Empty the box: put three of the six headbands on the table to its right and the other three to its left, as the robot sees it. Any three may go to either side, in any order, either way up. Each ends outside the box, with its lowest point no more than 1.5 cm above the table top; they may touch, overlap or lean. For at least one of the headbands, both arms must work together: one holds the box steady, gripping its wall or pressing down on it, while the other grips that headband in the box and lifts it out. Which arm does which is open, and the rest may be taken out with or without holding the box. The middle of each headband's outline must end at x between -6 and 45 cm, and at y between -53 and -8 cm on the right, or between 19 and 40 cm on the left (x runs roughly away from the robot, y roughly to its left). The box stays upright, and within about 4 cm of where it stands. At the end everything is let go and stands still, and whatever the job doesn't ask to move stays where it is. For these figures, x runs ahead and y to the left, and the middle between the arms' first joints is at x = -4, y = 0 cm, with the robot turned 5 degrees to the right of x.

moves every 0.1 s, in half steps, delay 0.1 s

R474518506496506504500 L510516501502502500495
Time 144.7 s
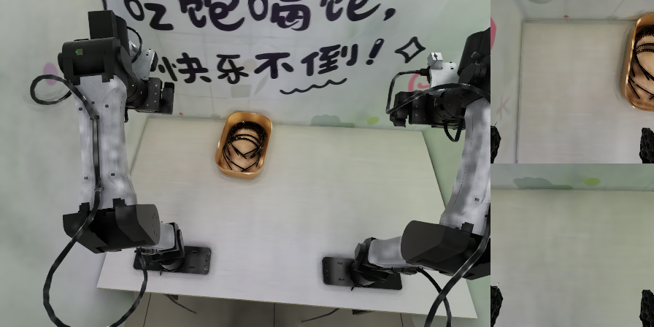C559 R595630357505587549600498493094 L447632366503588547600500494094

R447534513491512509500 L520534502504502498495
R410560522485524517500 L530552503506504497491
R394570529486536519500 L537552507512504497493
R387580536484546523500 L541552512518502496488
R387584542482554524500 L544558518520502494491
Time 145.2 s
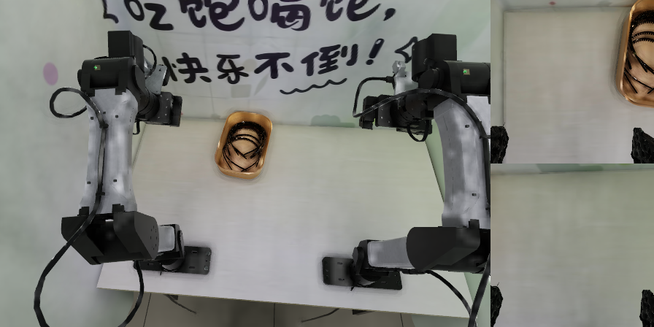C559 R578640359499592539599506490094 L453643365506590544599498490081

R386586546484558523500 L548564522522502494487
R382586547484558523500 L548566526524500494491
R377584545484558525500 L549564528524500494487
R376582547484556525500 L547560530525500492491
R370584546482558520482 L547560532525500492487
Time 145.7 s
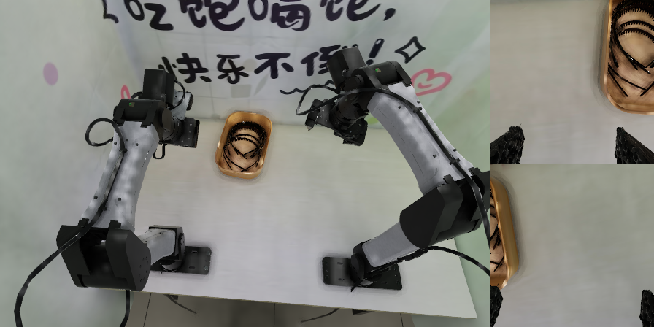C559 R552658366494597525592515464094 L464661365512587547599495484061

R363582542481560516482 L549560532527500492491
R355574543481562512464 L549556532527500492488
R355564545483564508472 L545550534527498492492
R363558542482564504463 L539538535525498492491
R374562531480562498476 L537532535525496492494
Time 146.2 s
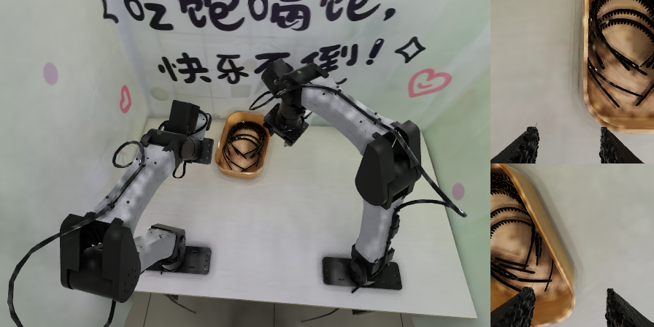C559 R523676375494599513576514436043 L474679366518584551597492479042

R405554512478552496476 L531526533521496492493
R431546494475544492487 L529528528518496494500
R474526480477532492493 L516514525514496495500
R500510472481522492500 L508500521512496497500
R517506464483512489500 L502492518510496497500
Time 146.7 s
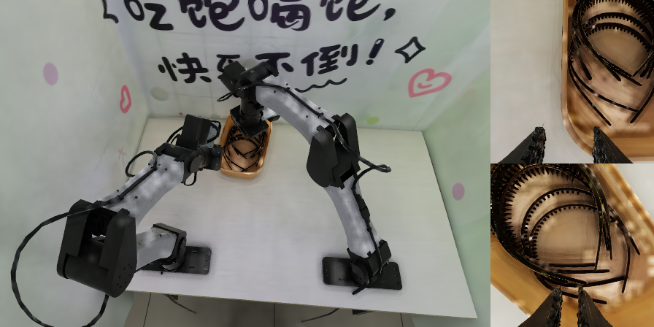C559 R503685383494599509557511418013 L479686368521579557597491477034

R513502469485508491500 L499494512508496499500
R510502475487504493500 L499498508506496499500
R508502477489502493500 L499500506
R508508477489502493500 L498500504
R508512479492500495500
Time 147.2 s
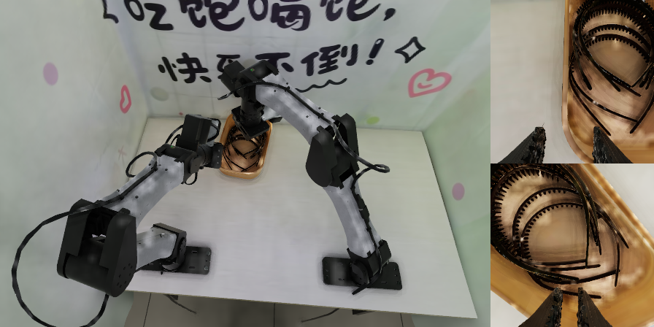C559 R504684381496600506553508416013 L479685370521577560597491478034

R505508488494500497500
R503506494
R504506496
R502504498
R500504500
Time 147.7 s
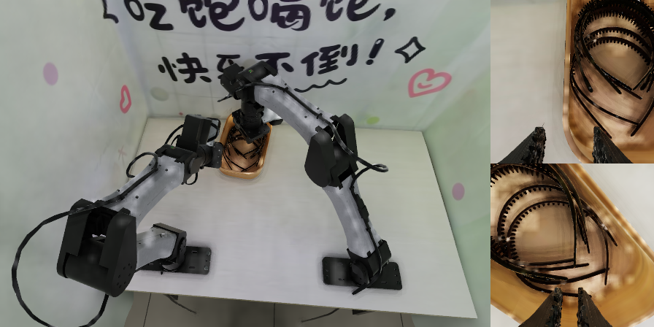C559 R505685379498600503553504415013 L479685370521577561597491478034

hold
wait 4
L501520514
L502540528
L505552536
L507548539500500500495
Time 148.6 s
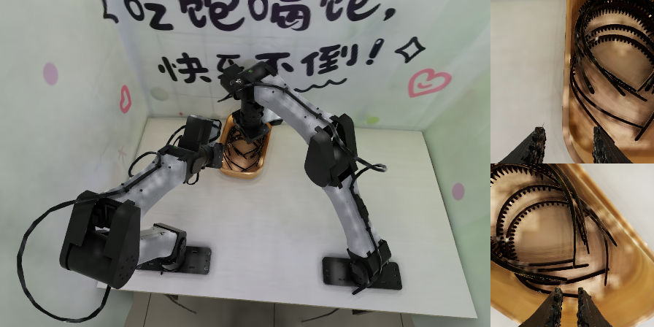C559 R505686379498600503553504415013 L480690372520578559597491479034

L510530545506500497495
L510522547508500497500
L507510536508500497500
L502500526508500497500
L500492518506500497500
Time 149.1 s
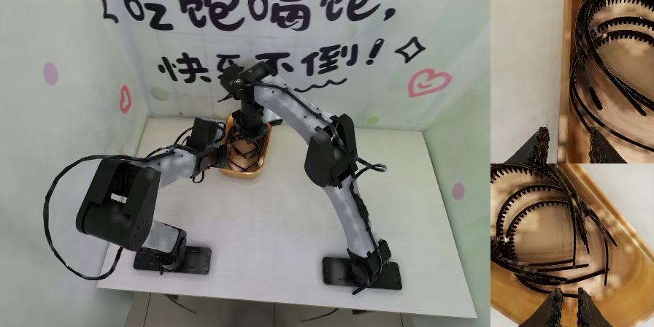C559 R505686379498600503553503415013 L482697377520579559597491479030

L497496512
L497498508502500500495
L497500506502500500495
L497500506500500500495
L498502504500502500495
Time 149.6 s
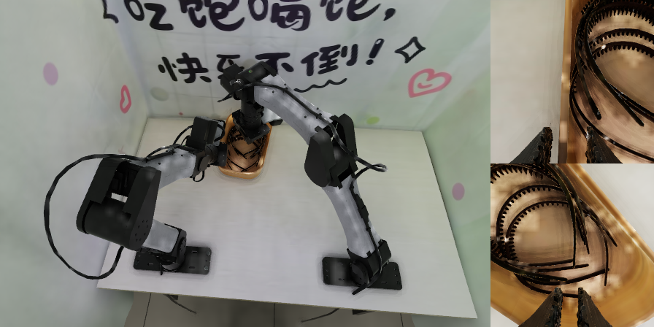C559 R505686379498600503553503415013 L482696378520577561597491479025

L500502502500502500495
L502498502500502500495
L502496502500502500495
L502496500500502500495
L502496500500502500495
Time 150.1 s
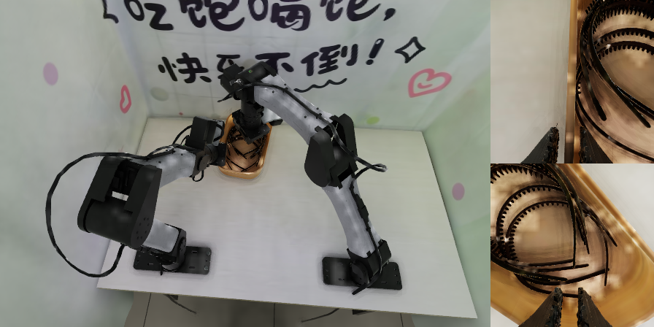C559 R505686379498600503553503415013 L481697379520577561597492479016

L502498500500500498495
L502496500500500498495
L502498500500500498495
L502498500500500500495
L500498500500500500495
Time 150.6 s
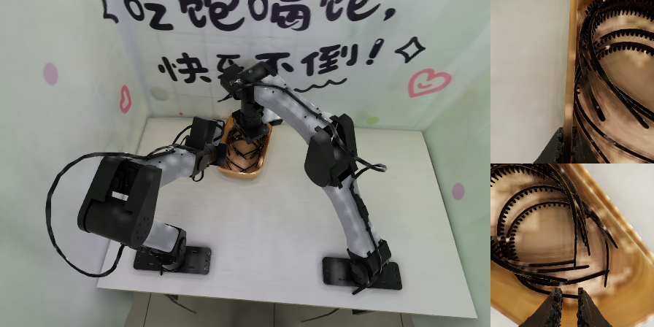C559 R505686379498600503553503415013 L481697379520577560597491478008

L502498500500500500495
L502498500500500500495
L502498500500500500495
L500498500500500500508
hold
hold
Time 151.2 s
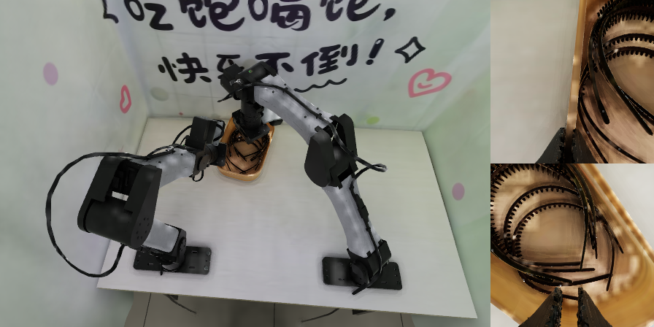C559 R505686379498600503553503415013 L481697379520577560597492478006

hold
R492526501504510504500
R484552501509522507500
R482558502509520507500
R473530514517512513500
R472506529520506516500
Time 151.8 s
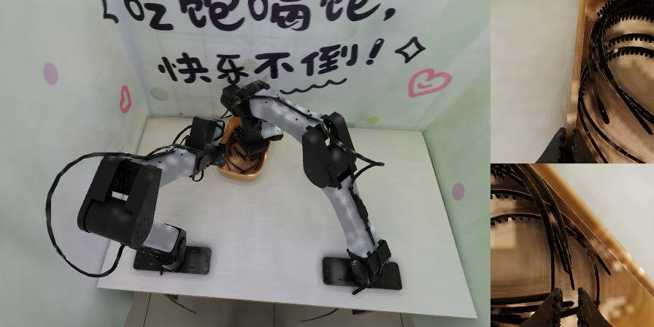C559 R506700375503600496548495412013 L481697379520577560597492478006

R480506526517504513500
R484488523515504511500
R488476519513504511500
R488470519513502509500
R488468519513502509500
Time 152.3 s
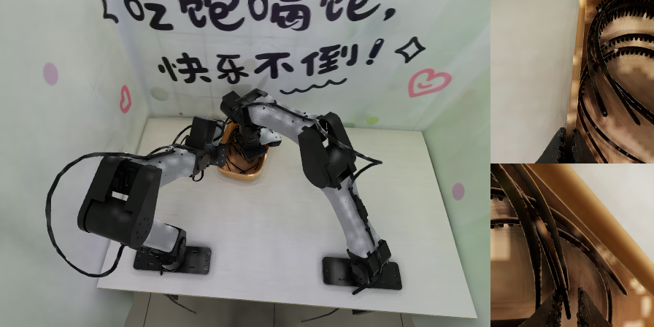C559 R506706375502600498547497412013 L481697379520577560597492478006

R488466519513502509500
R488468519513502509500
R488466519513502509500
R488468519513502509500
R489468517511502509487
R489468517511502509487
R495474512508502505500
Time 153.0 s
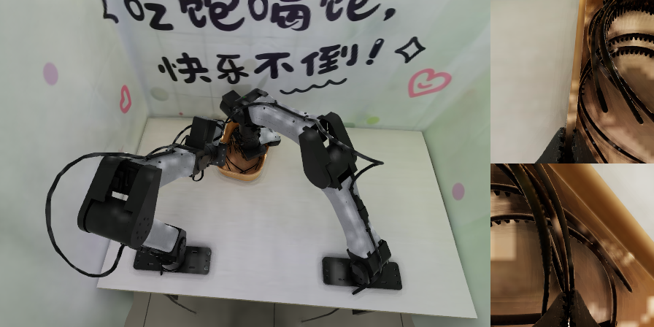C559 R504705375500600500547500412003 L481697379520577560597492478006

R501484512506502501500
R507496505
R508504501
R508504499
R506504499
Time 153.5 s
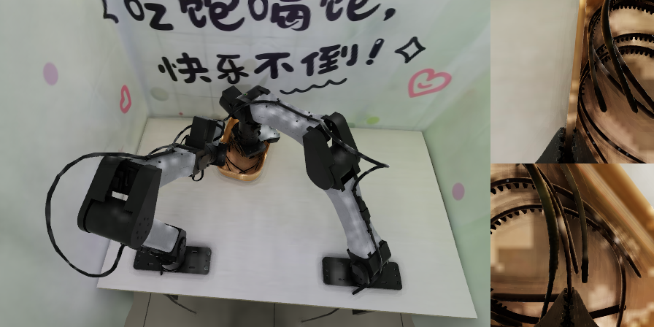C559 R503701377497600504546505411002 L481697379520577560597492478006

R504504498
R504504496
R504504496
R504504496
R502504496
R502504496
R502504498
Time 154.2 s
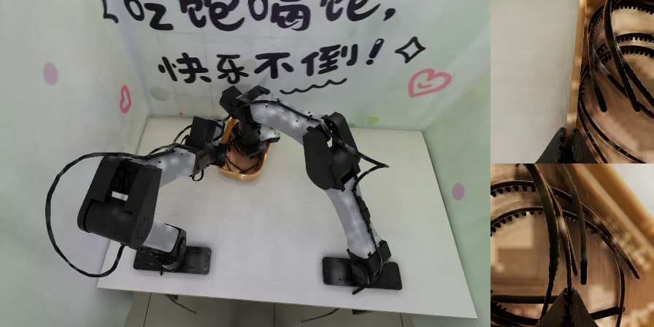C559 R503701377498600504546504411002 L481697379520577560597492478006

R502504500
R502506500
R500506500
R500508498
R500508498
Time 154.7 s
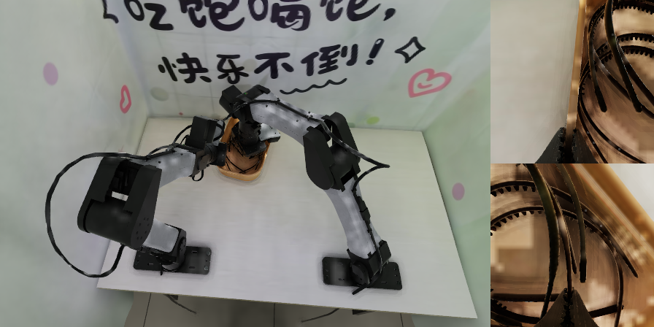C559 R503701377498600504546504411002 L481697379520577560597492478006

R500508498498500500514
R500508500500500500511
R500508498500500500508
R500508498
R502506500
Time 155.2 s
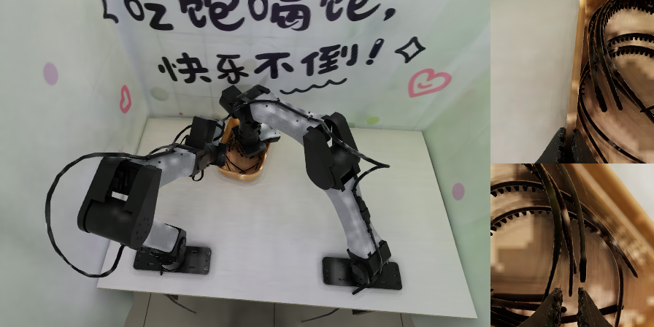C559 R503701377498600504546504411013 L481697379520577560597492478006

R502508500
R500506500
R500506498
R498492500
R498478502
R498464504
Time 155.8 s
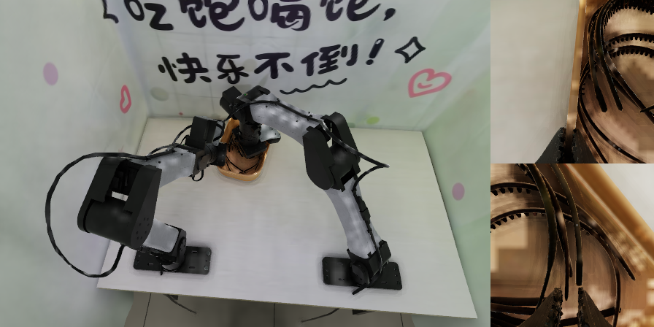C559 R504702376499600503546503411013 L481697379520577560597492478006

R498450504
R500444500
R502442496
R505456493
R505466493
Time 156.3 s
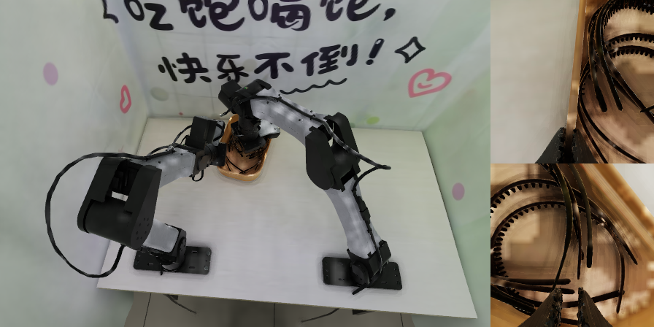C559 R503696378497600505546505411013 L481697378520577560597492478006

R507478491
R505482493
R504482496
R504480498
R502482498
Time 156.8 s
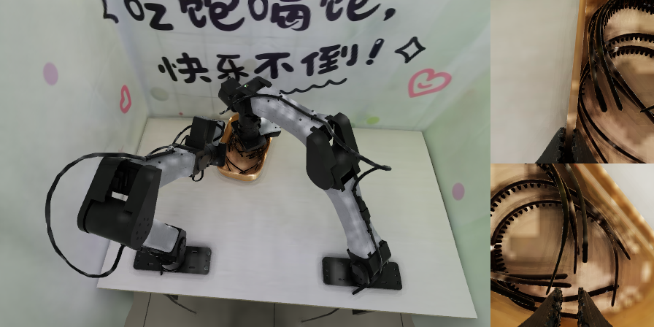C559 R503694377498600503546504411013 L481697378520577560597492478006

R502486498
R502492498
R502494500
R500494500
R498494502
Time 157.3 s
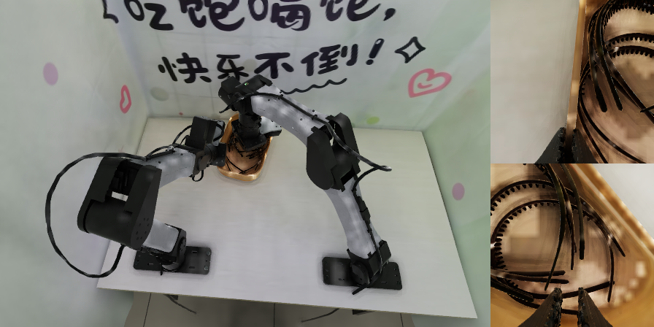C559 R504693377499600503546503411013 L481697378520577560597492478006

R498494502
R498494502
R498496502
R498496502
R498496502
R498496502
R498496502
R497502508500514500500
R493506517500528500500
R490516523500534500500
R494538521496534496500
R501564510491524493500
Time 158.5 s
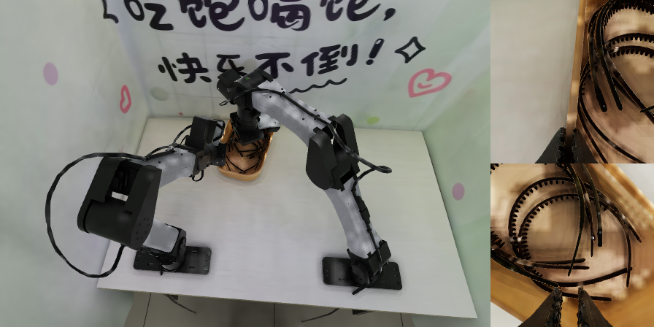C559 R501688380495600508537509407013 L481697379520577560597492478006

R504574504489512493500
R508560501492506495500
R506552501493504495500
R506548501494504497500
R504546502494502497500
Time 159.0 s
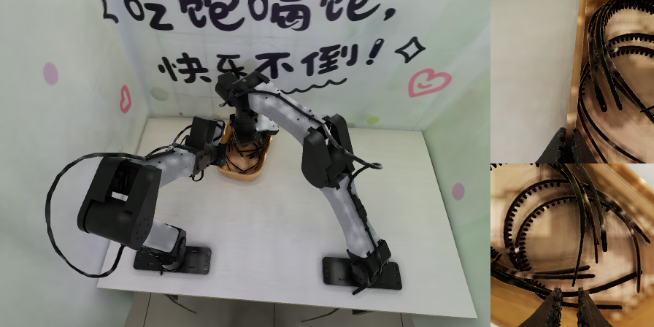C559 R501692381497600506531507405013 L481697379520577560597492478006

R504546502494502497500
R504546504494502497500
R504542502496502496500
R502530502
R500512500
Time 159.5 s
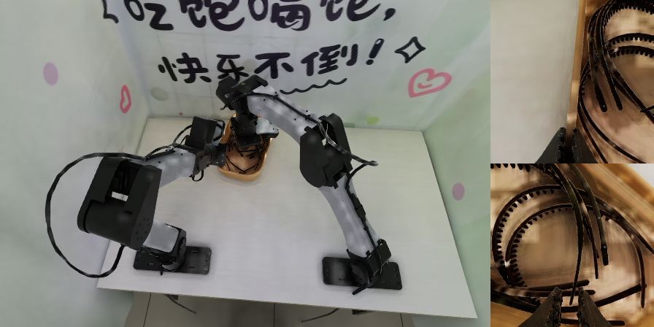C559 R502697381499600504530504405013 L481697379520577560597492478006

R496498502
R498496500
R500496498
R500496498
R500496498
R500496498
R500496498
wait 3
R502504498
R502512498
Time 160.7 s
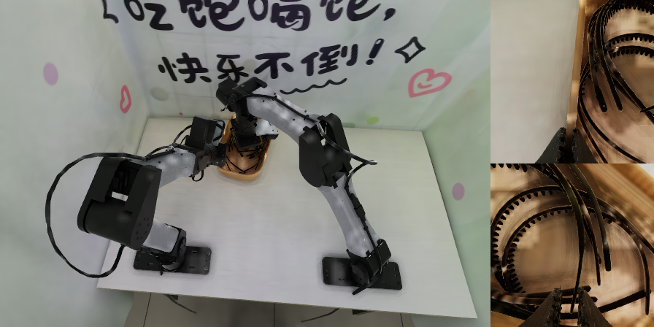C559 R501699381499600504530504405013 L481697379520577560597492478006

R502516500498500500500
R498514504
R497508506
R498506504
R496502504
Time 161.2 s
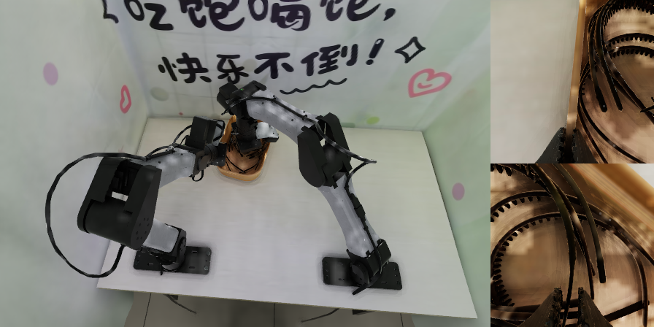C559 R502701380500600503530503405013 L481697379520577560597492478006

R497500506
R498500504
R498500504
R498500504500500502487
R498500502500500502487
hold
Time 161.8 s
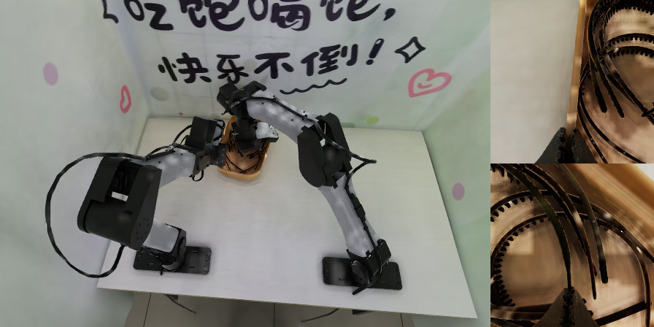C559 R502702381499600503530503405002 L481697379520577561597492478006

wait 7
R500486496
R499472490
R500446482498500498499
R502420472496500498499
R512386459492498497499
R529370447490498495499
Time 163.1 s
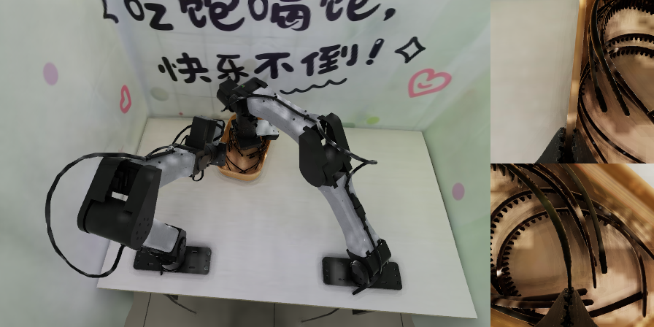C559 R502697381499600503530503405002 L481697379520577561597492478006

R579390439490482495499
R625414435492468495499
R657438440494456497499
R660454468502452502499
R645470481507446507499
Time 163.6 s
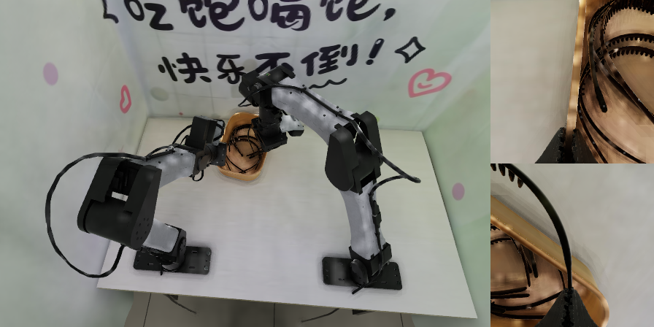C559 R522684370503600495540494409002 L481697379520577561597492478006

R637480484509442507499
R633480484511438507499
R635478486511438507499
R637478484511436507499
R639480484510436505499
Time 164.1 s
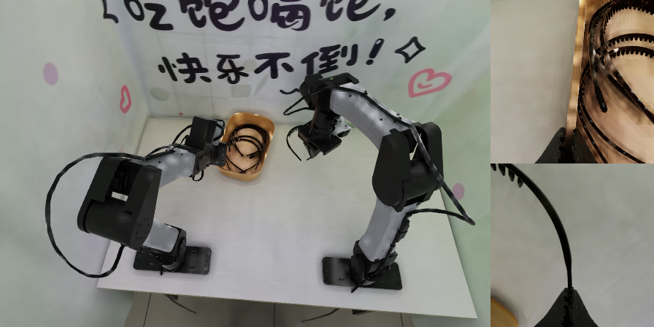C559 R554684365502600494563494422002 L481697379520577561597492478006

R639482482508434503499 L500500500500500500520
R639482482508432503499 L500500500500500500520
R639490480508430503499 L500500500500500500511
R641496478508428501499
R615528482508436501499 L497474494
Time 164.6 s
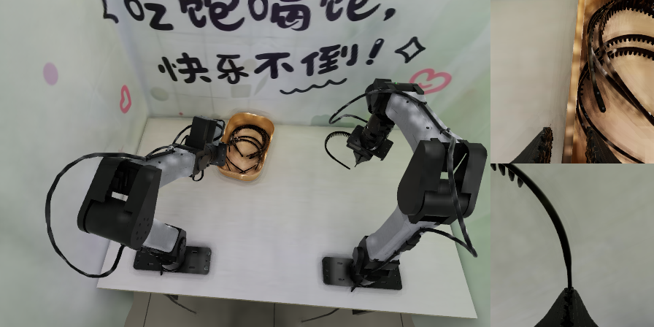C559 R586684360500600495582497443002 L481697379521577561597491478025

R591558490510444499499 L497446490
R550572502510456499499 L503438494490492503500
R525570514512468497499 L510446499479484508500
R510544525512480497499 L521486506457470516495
R506524524508488497499 L521526506438456524495
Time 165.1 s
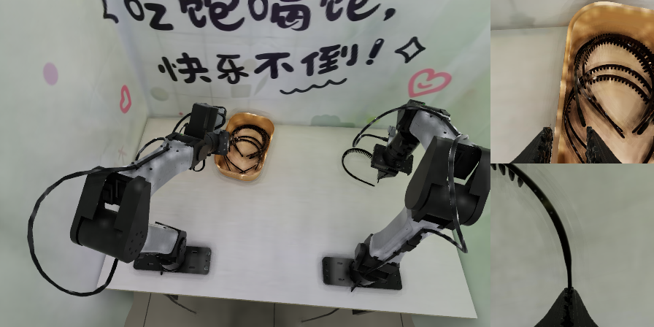C559 R601696355500600496593499463002 L485683382522575563597489479024

R504506524508492497499 L515554507426446531495
R501502516506494497499 L504556500425440535495
R499500512504494498499 L495548492429440536495
R499500508 L491542485431442536495
R501500506 L481538472439452536495
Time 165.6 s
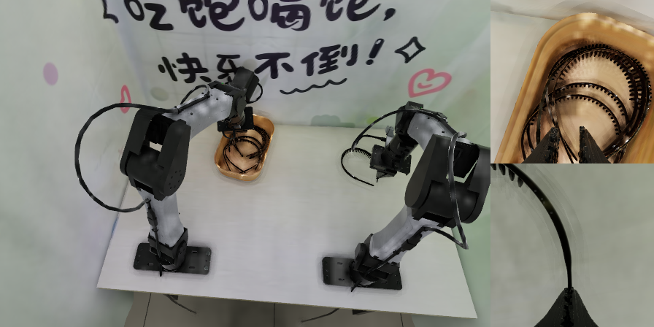C559 R602698357501600499594499466002 L497686393504593537599493507015

L475534462445460535500
L465530449457472532500
L461524449466482527500
L459520449474490524500
L466518461480494522500
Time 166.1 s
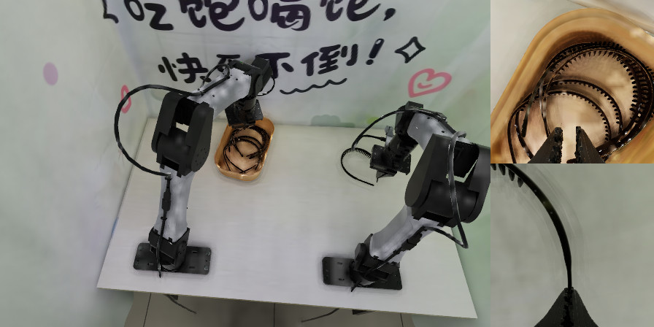C559 R602698357501600499595499467002 L499689394493598517597502526012

L469516469484496522500
L471516472484496520500
L474516474485498517500
L480512478487500515500
L484506481491500511500
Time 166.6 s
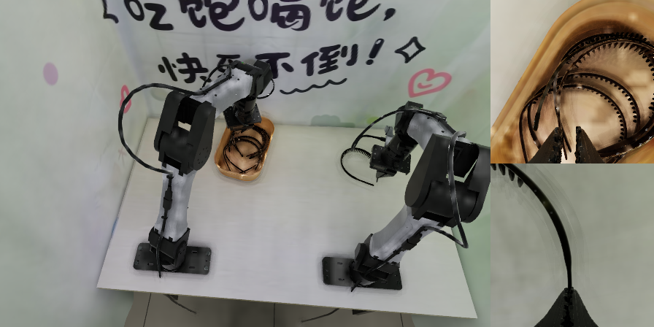C559 R602698357501600499595499468002 L497690392487598512596509528012

L491500487495500507500
L495500494
hold
hold
hold
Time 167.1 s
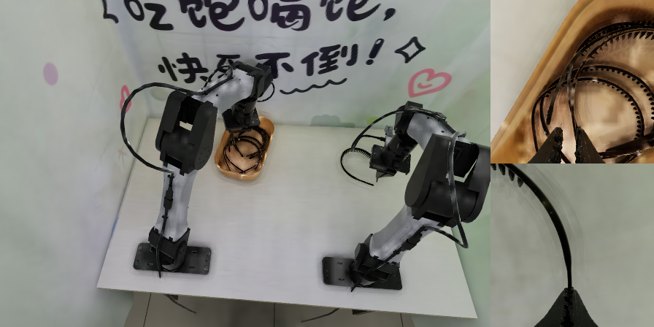C559 R602698357501600499595499468002 L495691389483598509595514527012

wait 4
R500516498 L506516499503492494500
R500532498 L508534499509482487500
R498542498 L506544495507484489500
R497550492 L503544494505488490500
R495538488 L507528505507494489500
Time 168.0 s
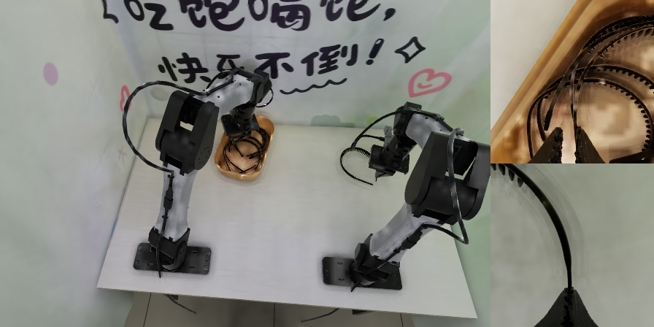C559 R602701359501600500595499468002 L494696388482598507593514532012

R497526490 L507528509507498489500
R497514490 L503530506505498492500
R497512488 L502534502503498492500
R495512484 L502528500501500492500
R495512484 L500520498499500494500
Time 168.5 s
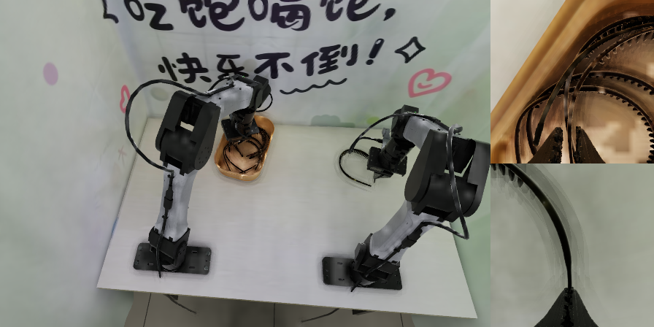C559 R602703359502600501595499468002 L494700388483598509593513534012

R497510486496502502514 L500516500499500494500
R497506492498502502513 L500514498499500494500
R500502496498502500509 L500514498499500494500
L500516498499500494500
L500516498499500494500
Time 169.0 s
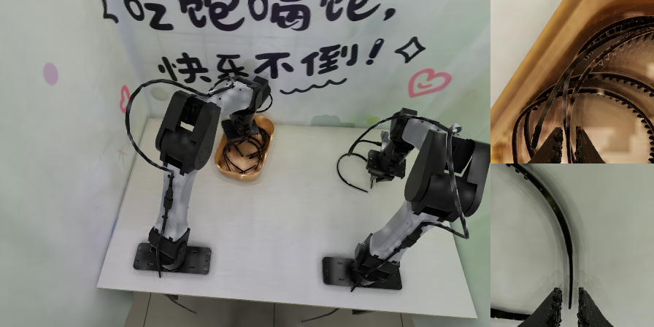C559 R602705358501600499595499468014 L494701388484598510593512534012

L500512498499500494500
L502504502
L504500502
L504496502500500498488
L502496498500500498488
